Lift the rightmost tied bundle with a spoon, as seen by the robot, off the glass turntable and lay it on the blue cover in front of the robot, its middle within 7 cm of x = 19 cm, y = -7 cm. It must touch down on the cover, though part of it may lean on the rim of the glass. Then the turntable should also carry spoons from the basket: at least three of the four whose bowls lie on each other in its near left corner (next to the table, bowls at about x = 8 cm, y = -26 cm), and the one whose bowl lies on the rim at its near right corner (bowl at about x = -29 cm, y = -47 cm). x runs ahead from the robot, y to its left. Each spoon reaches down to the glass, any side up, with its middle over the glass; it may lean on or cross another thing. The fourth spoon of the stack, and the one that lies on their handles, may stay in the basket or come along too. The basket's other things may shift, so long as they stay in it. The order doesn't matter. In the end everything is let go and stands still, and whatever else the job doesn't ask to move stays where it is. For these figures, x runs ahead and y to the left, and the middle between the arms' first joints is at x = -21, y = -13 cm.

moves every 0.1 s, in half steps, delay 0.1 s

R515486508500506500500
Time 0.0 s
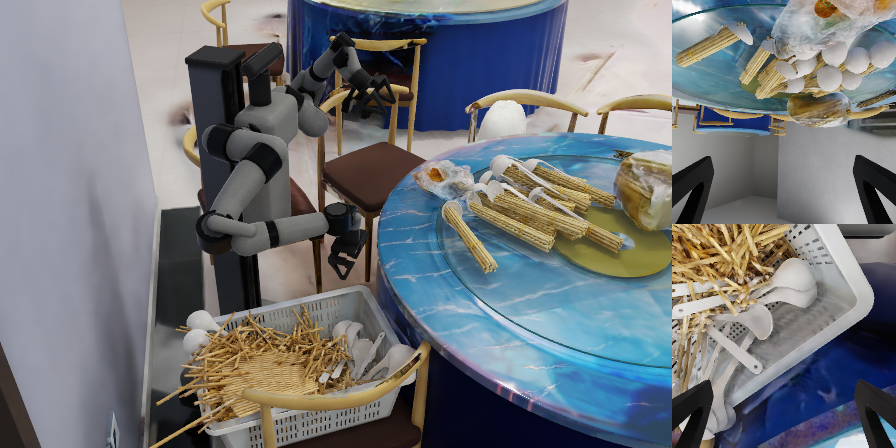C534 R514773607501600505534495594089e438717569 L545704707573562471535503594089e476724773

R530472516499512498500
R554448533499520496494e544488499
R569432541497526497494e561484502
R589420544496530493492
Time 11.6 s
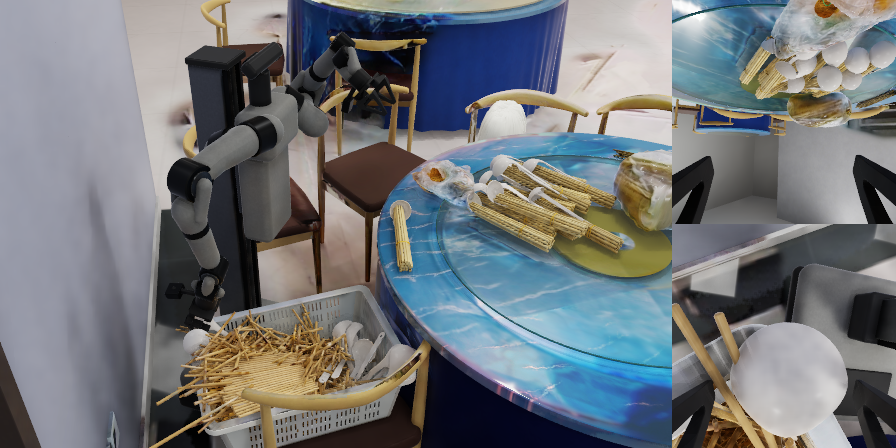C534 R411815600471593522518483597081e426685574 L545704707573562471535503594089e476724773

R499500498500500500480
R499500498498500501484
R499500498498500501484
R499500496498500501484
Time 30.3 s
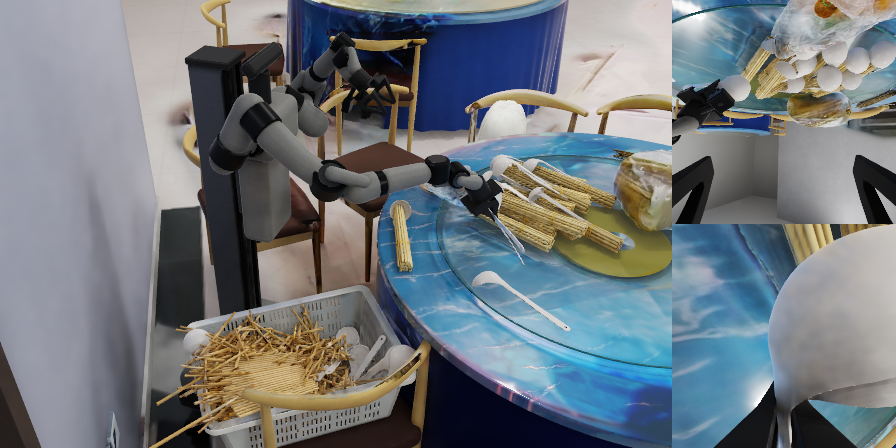C534 R615752635551586509582449525006e502704604 L545704707573562471535503594089e476724773

hold
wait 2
R502524499498500501494
R503550497
R501568497497502503494
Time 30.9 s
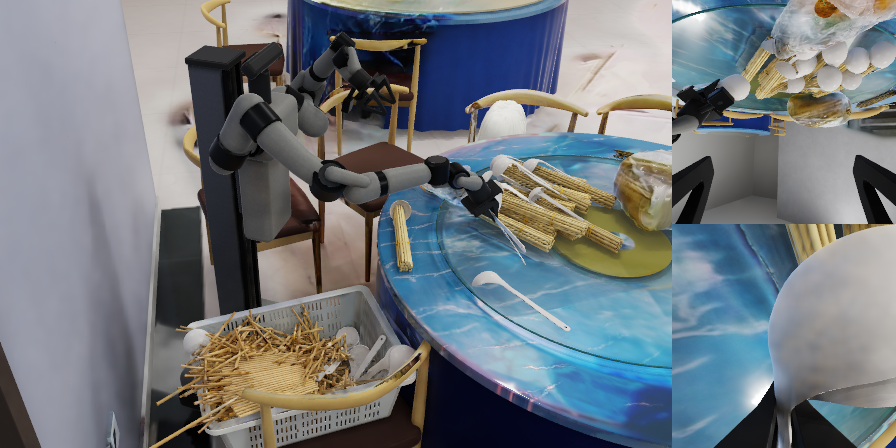C534 R615754634552585508581448526006e502704605 L545704707573562471535503594089e476724773

R499576503
R500554506
R500538506
R501518502501500502534
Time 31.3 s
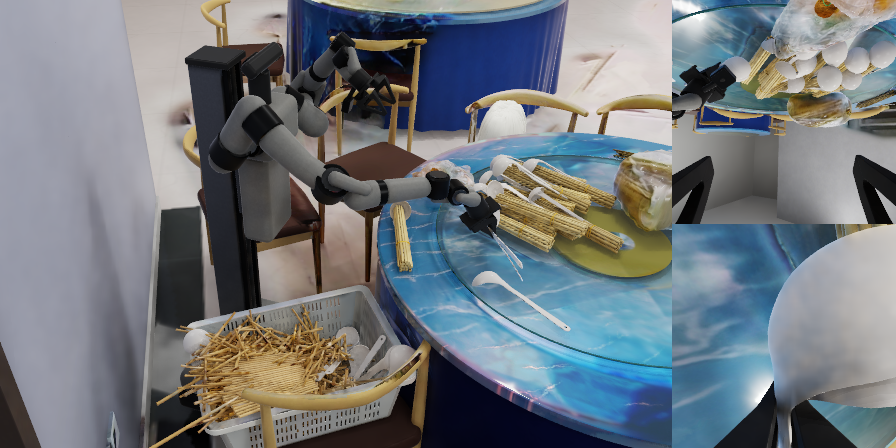C534 R615766633551586506582450527006e503708608 L545704707573562471535503594089e476724773

R501506504501500502534
R501500504501500502527
R502500499501502502508
hold
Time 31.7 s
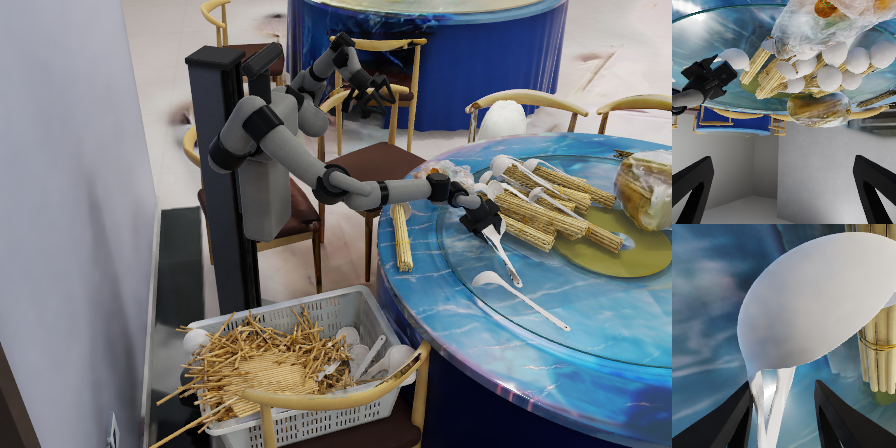C534 R615768634550586507582450528038e503709609 L545704707573562471535503594089e476724773

hold
hold
hold
hold
hold
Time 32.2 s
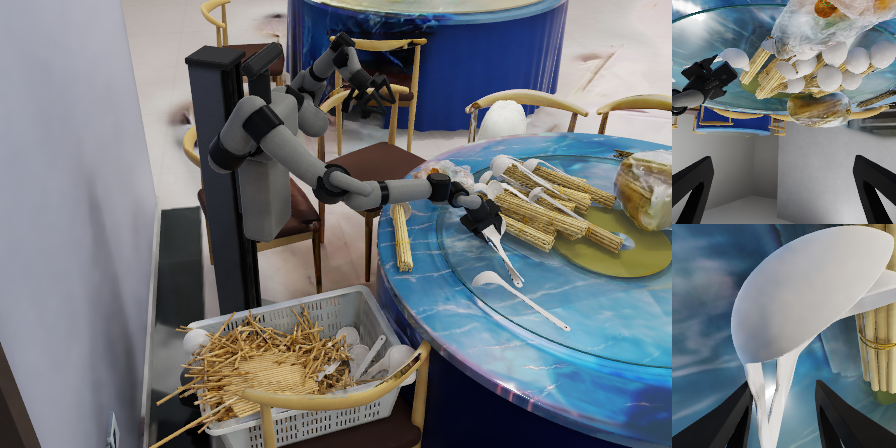C534 R615768634550586507582450527039e504709609 L545704707573562471535503594089e476724773

hold
hold
hold
R487480500
R476458497
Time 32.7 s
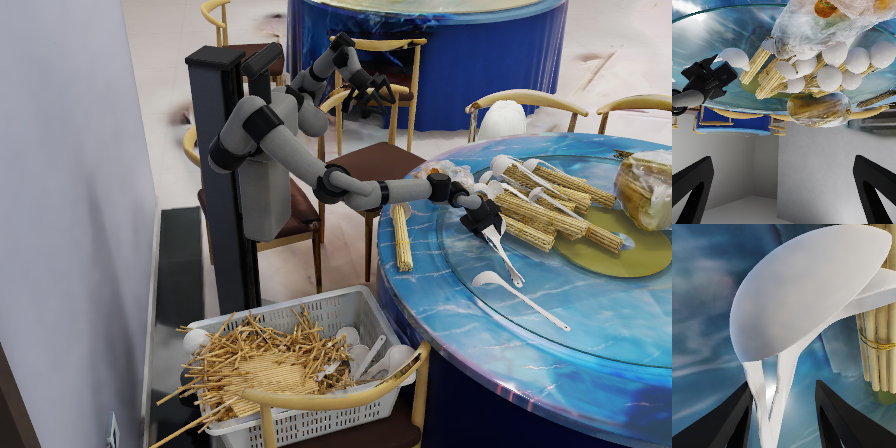C534 R615767634550587506583451527039e503708608 L545704707573562471535503594089e476724773

R458434492
R445422479
R419438462495508506500
R402458447493514511500
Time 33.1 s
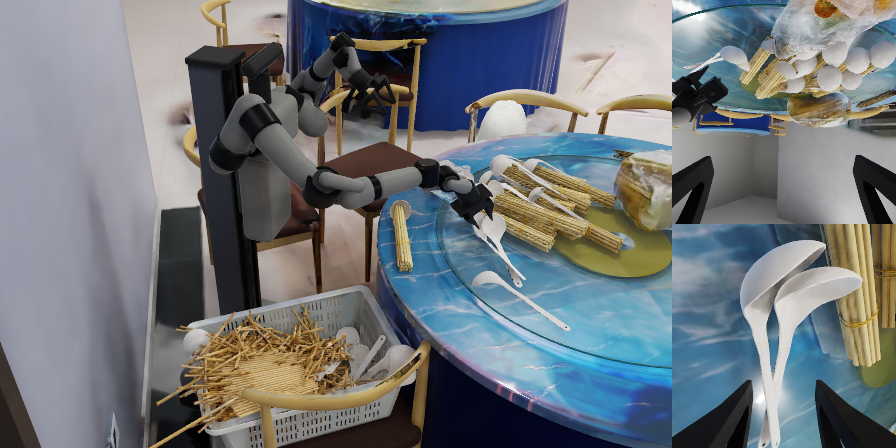C534 R606754633550586506583450526039e496704597 L545704707573562471535503594089e476724773

R381494434488518516500
R373514422487522519500
R367526422488522521500e421474441
R369522421488522521500e421474449
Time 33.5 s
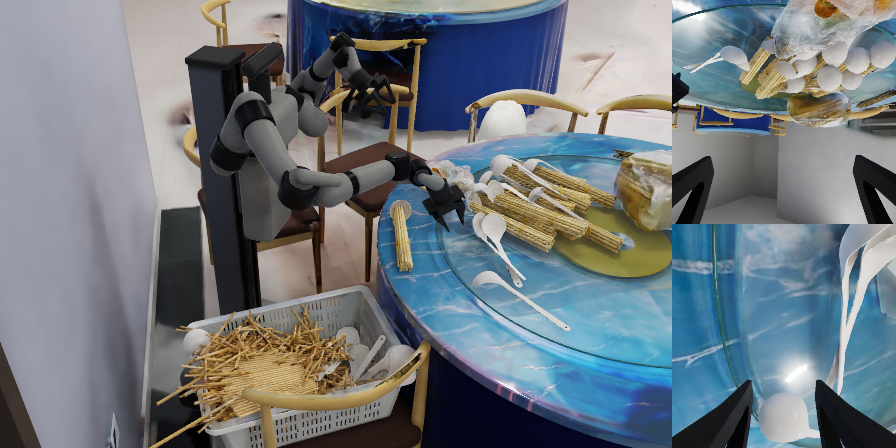C534 R583752622540591494590461519039e483696584 L545704707573562471535503594089e476724773

R368522426487522519500
R364530425488524521500
R367520424488524521500
R372512425487524519500
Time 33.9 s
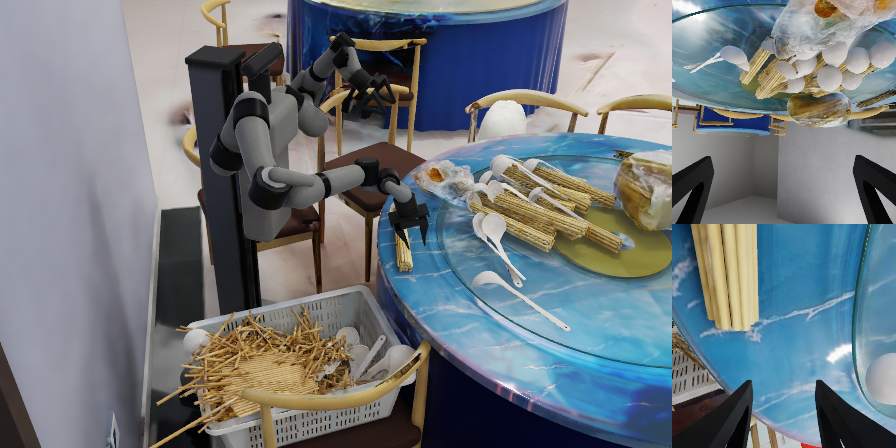C534 R556757607525595481597476506039e468690576 L545704707573562471535503594089e476724773

R368516426487524519500
R369518428487522519500
R372526427487522519500
R374536430489524518500
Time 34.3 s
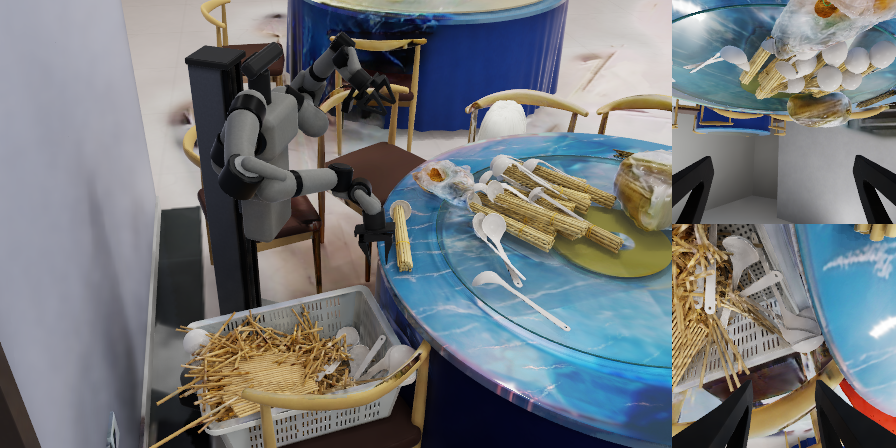C534 R530761593508595470599489492039e453682573 L545704707573562471535503594089e476724773

R387566439490520516500
R404588446492516513500
R430620463497510509500
R451638471498508507500
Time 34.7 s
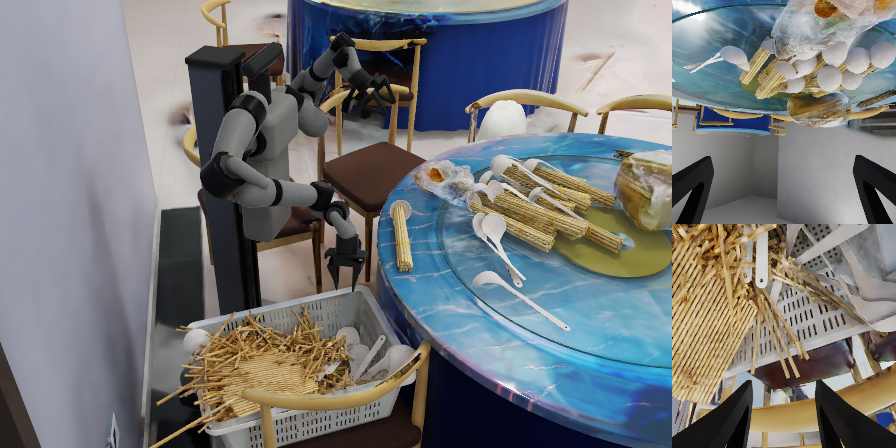C534 R511775581495593463598497480039e446683572 L545704707573562471535503594089e476724773

R472648484499504504500
R484652501
R493634504
R495618504
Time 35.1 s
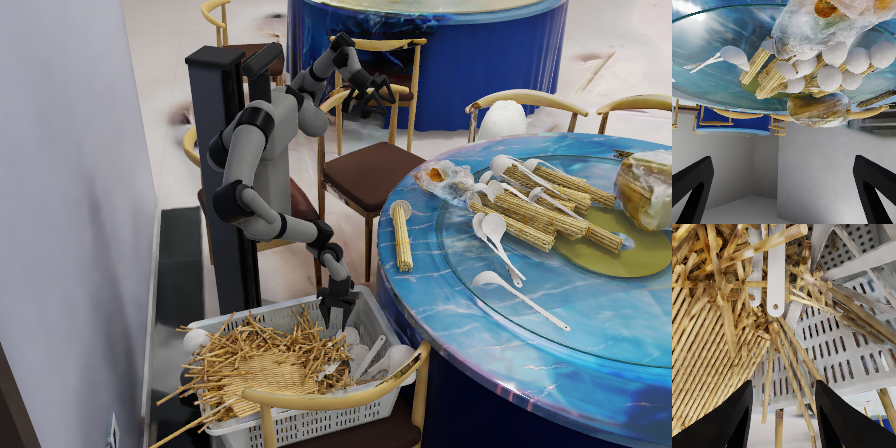C534 R506803575492592462597499476039e451699571 L545704707573562471535503594089e476724773

R495584506
R496558508
R500528506
R503510503
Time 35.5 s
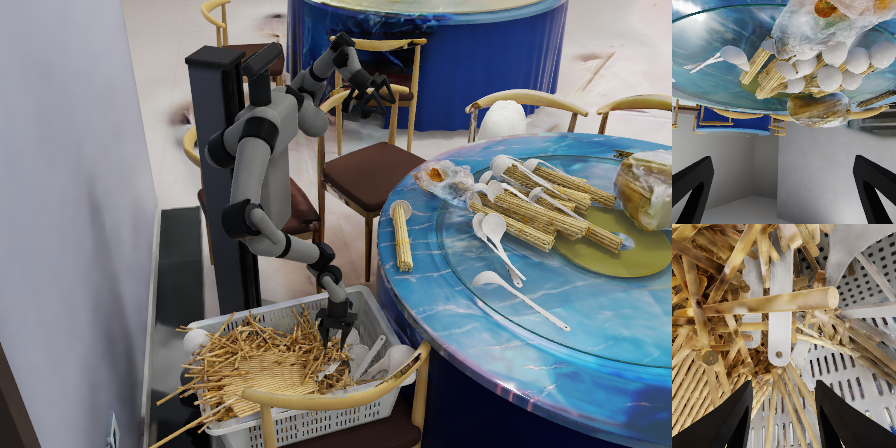C534 R505818575491592462597500476039e454711573 L545704707573562471535503594089e476724773

hold
hold
R496524495500502500500
R493546490500506500500
R486560488501506502500
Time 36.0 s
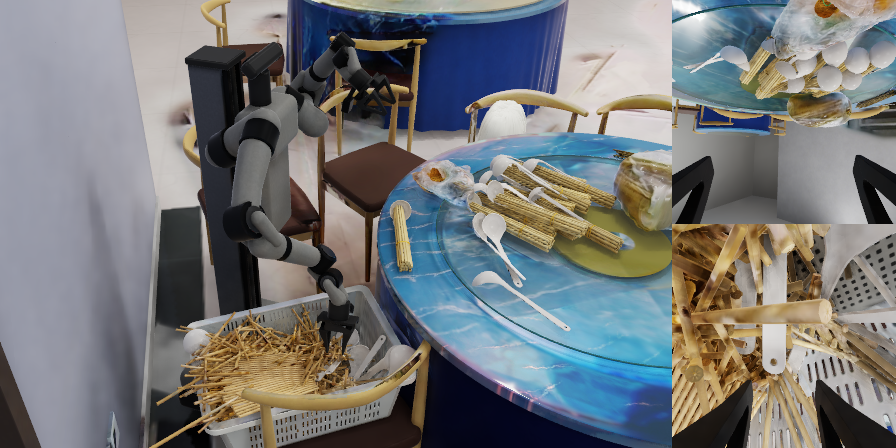C534 R506821574492592462597498475039e454713573 L545704707573562471535503594089e476724773

R484562490503504501500
R487554492
R486548490
R491528499503502501461
